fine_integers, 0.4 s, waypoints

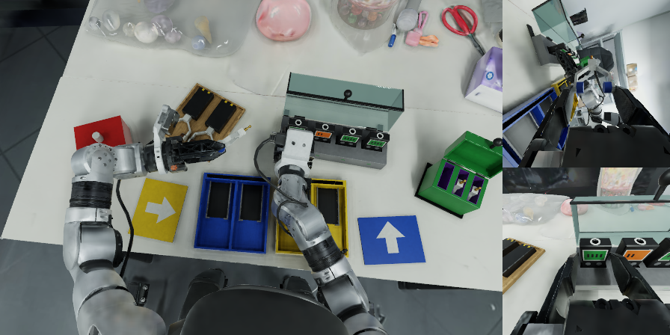R 415 -30 64, 95 -2 -30, -3 -100 -1, 45. L 318 109 146, 31 -95 -3, -25 -11 96, 54. Camera 94 17 692, 34 5 -94, 15 -99 0
41474,-3046,6431,25284,-417,18482,4485,31842,10945,14568,16202,311,4535,5355

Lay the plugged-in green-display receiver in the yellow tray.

41699,-3172,6659,25227,-425,18585,4597,31835,10938,14595,16194,312,4533,4336
